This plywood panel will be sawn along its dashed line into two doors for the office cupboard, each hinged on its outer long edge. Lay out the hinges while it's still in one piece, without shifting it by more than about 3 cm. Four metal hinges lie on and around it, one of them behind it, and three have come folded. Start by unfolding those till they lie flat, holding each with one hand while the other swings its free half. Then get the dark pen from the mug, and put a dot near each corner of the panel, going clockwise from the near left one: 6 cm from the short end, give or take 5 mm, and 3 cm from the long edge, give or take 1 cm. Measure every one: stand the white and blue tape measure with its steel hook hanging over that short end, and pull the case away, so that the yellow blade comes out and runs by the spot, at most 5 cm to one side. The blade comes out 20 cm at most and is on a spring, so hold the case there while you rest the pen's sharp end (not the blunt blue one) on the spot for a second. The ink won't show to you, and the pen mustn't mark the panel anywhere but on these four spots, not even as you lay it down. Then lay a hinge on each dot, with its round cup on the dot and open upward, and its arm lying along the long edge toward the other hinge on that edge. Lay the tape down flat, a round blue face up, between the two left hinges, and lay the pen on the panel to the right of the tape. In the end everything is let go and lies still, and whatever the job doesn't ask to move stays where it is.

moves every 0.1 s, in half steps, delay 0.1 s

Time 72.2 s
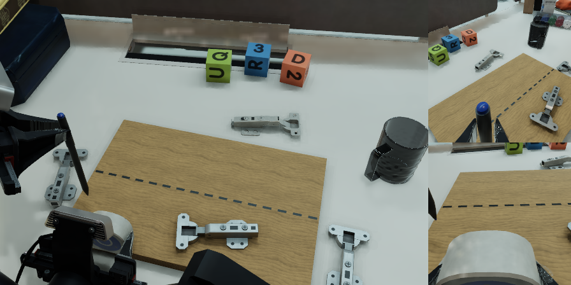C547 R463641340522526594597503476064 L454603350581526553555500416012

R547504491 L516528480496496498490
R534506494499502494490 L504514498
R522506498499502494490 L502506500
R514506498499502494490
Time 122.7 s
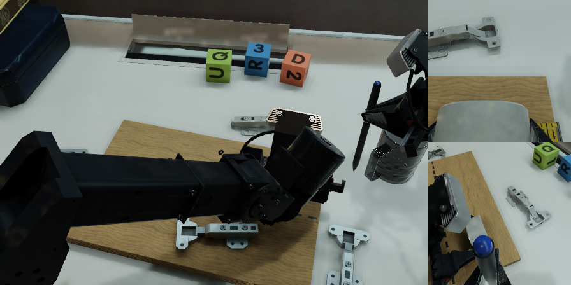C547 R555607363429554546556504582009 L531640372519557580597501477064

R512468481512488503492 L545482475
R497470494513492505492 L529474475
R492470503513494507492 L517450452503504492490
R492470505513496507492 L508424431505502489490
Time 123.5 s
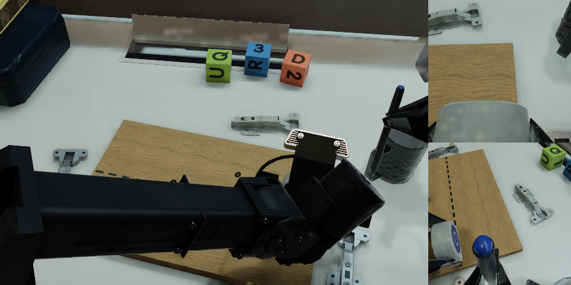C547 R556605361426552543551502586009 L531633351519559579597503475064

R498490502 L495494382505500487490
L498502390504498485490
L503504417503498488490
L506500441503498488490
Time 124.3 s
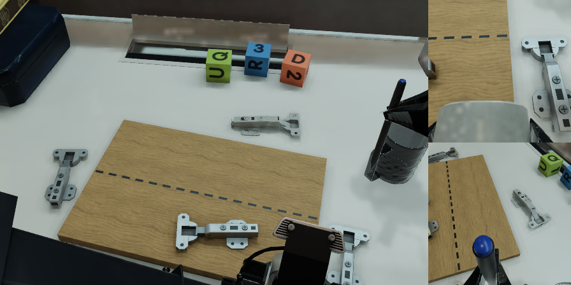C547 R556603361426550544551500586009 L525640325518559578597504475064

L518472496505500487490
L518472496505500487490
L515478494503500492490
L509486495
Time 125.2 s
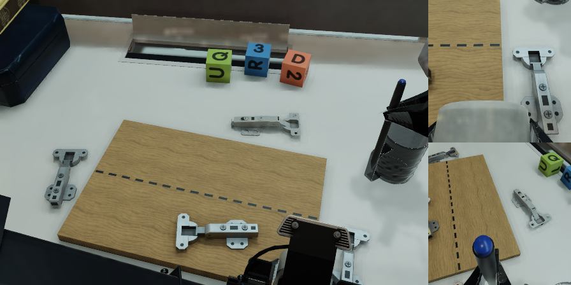C547 R556603361425550543551501586009 L528637324521557580597500475064

R500490498 L500518502
R500488500 L498526502498496502490
R500490500 L494530503
R500490500 L488526503
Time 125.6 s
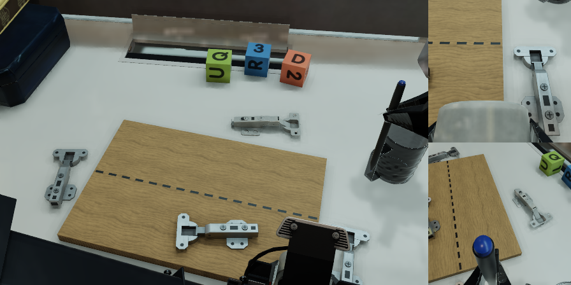C547 R556603361425551543551501586009 L528638324520557580597499476064

R487492489506500499492 L479516506
R471494477506500499492 L473510509
R434510449 L455504513
R401528428504502502492 L443504516
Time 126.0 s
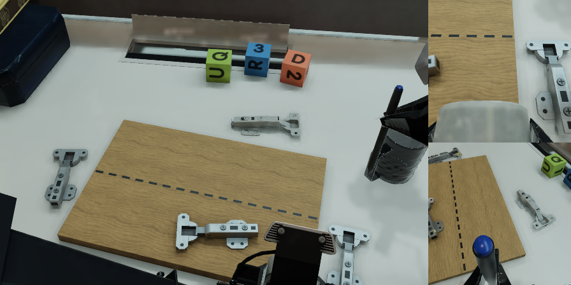C547 R550604355425549544550500586009 L522641325519557580597500477064

R393532423504502502492 L436504519
R404530434504504502492 L438504521
R411528438504506502492 L440504519
R411528439504508502492 L442504519
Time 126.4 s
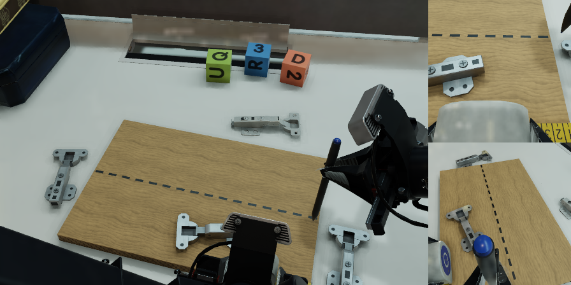C547 R529611338423548543549500587009 L509640328519557580597499477064

R429524456502508502492 L451504515
R447524472500508502492 L463504512
R475516491500508500492 L481506508
R492506503500506500492 L491508505
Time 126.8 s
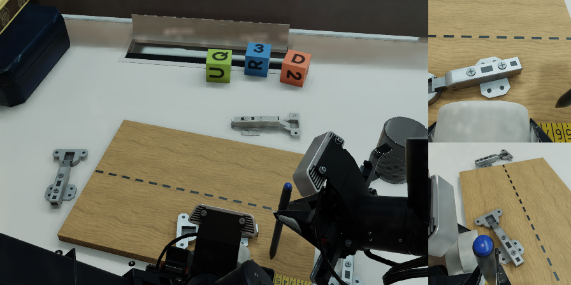C547 R517615329423547542549502587009 L502640330519557580597499477064

R501498510502506498492 L494508503
R505500509502506498492 L496506500
R505500509504504498492 L496506500
R505498509 L496506500
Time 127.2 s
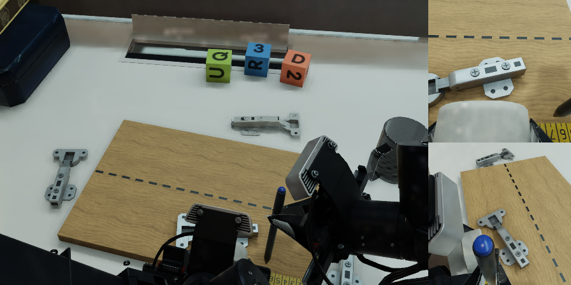C547 R516616329423547543550503587009 L502640331519557580597499477064

R503498508 L498506500
R503500506 L498506500
R502500504 L498504500
L500504500
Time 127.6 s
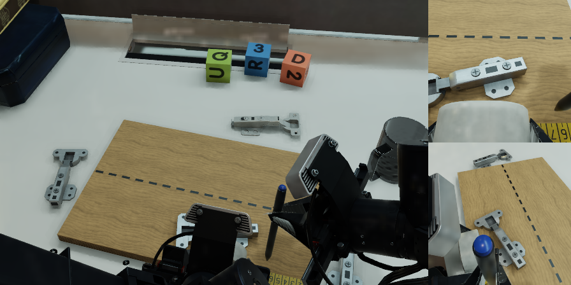C547 R517615330424547544550501586009 L502641331519557580597499477064

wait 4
R506504501
R510508501
R508506499
R502508498
R498510496
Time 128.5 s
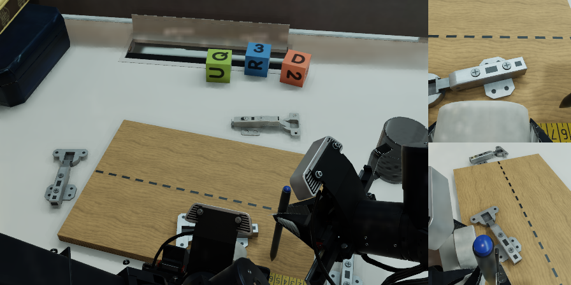C547 R518617330425548545552500586009 L502641331519557580597499477064

R498512498
R498508498
R498502498
hold
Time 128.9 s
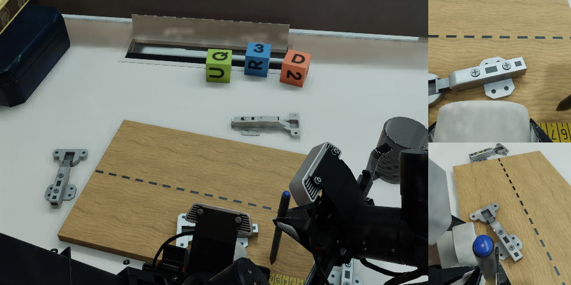C547 R518619330425548545552501586009 L502641331519557580597499477064

hold
hold
R498504498
R498510498
R498512500
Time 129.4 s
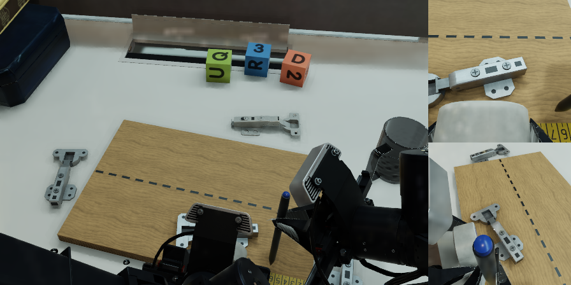C547 R518620330424547545551501586009 L502641331519557580597499477064

R498508500
R500504500
R500504498
R500504498
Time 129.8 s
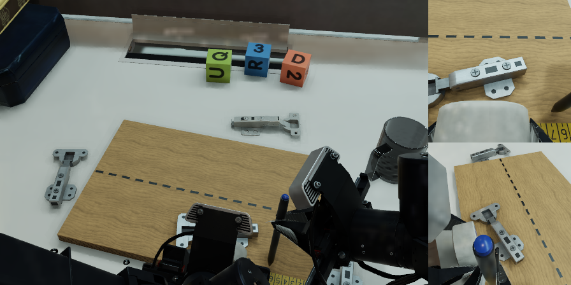C547 R518620330424547545551500586009 L502641331519557580597499477064

R500504498
R500504498
R500504498
R500504498
R502504498
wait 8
R500496500
R500488500
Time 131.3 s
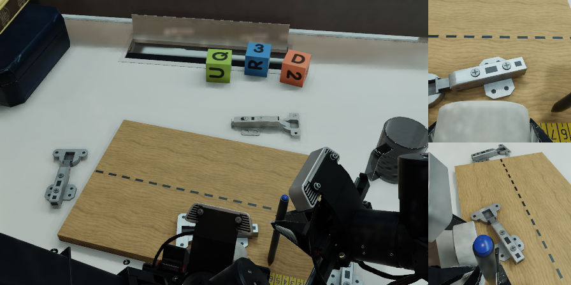C547 R518620330423547544550500587009 L502641331519557580597499477064

R502468500502500502492
R500448502504498504492
R515434504506498503492 L514500496
R529432505504496502492 L525498493
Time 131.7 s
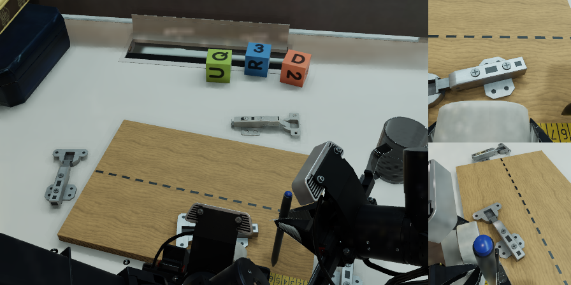C547 R519615329424548544551502586009 L502641331519557580597500477064

R559436504502498498492 L545498487
R580440499502496496492 L558498481
R576452498 L568496476
R560462493504494498492 L568496476
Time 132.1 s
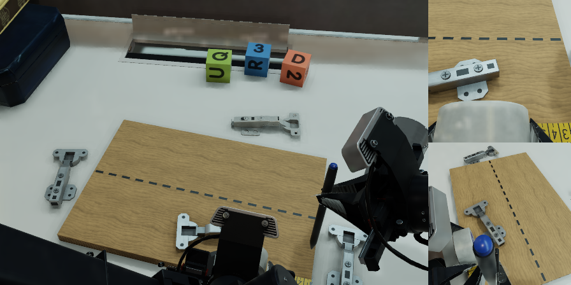C547 R532607330427551545553503585009 L510641329519557580597500477064

R530472497506494499492 L564496479
R508478499508494501492 L560496481
R496482502508496503492 L545488485
R494480505508496503492 L533480486
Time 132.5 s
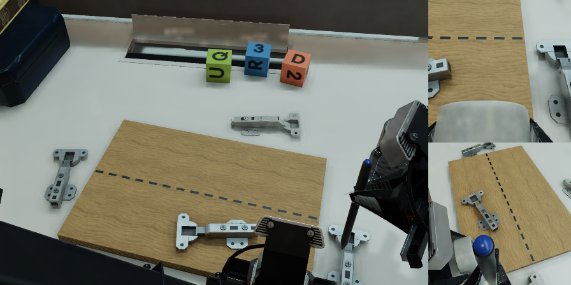C547 R539605329427553543553503585009 L523641326519558579597501477064

R495480507508496503492 L517472492
R495480507508496503492 L510466497
R493494511493506509492 L492448515493494491490
R492508515475514513492 L477430529482488484490
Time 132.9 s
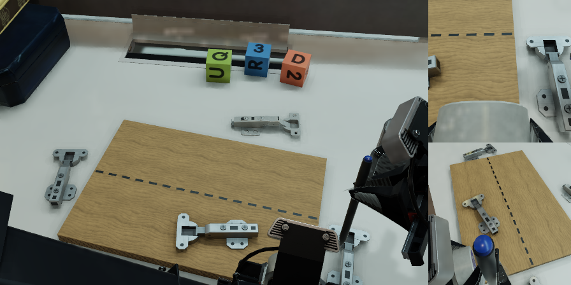C547 R538603330426551544552503585009 L524640324517562577597503476064

R486520522454526519492 L451418550466476482490
R487530526438534521492 L435420564454470483490
R487534530430542522492 L424438563444466486490
R487536530428546520492 L422448557440462487490
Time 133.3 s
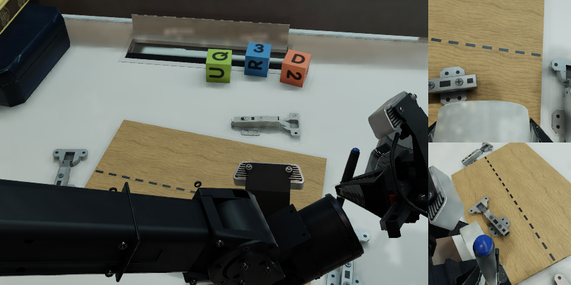C547 R535607333426555539561533572009 L514630334512578562599492492064

R485536530428548518492 L423450553438458483490
R485534532429548516492 L425448551439456481490
R487536532429550516492 L427474548441456478490
R487536530429550514492 L429496546441454478490
